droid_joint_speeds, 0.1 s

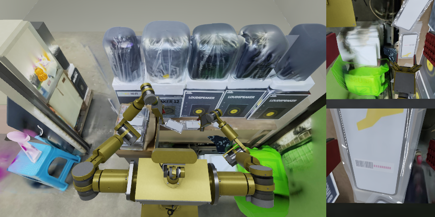R joints -62 85 -128 75 27 -77 -59, 572 -251 44, 19 26 -95, -98 -3 -21, 80. L joints -148 -112 130 -82 -42 122 -158, 450 52 379, -1 -26 -96, 100 -3 0, 81. Camera -128 23 1432, 53 3 -85, 2 -100 -2

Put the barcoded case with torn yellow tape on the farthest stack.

[0.05, 0.08, 0.01, -0.32, 0.01, 0.24, -0.02, 0.00, 0.00, 0.00, 0.00, 0.00, 0.00, 0.00, 0.00, 0.00]
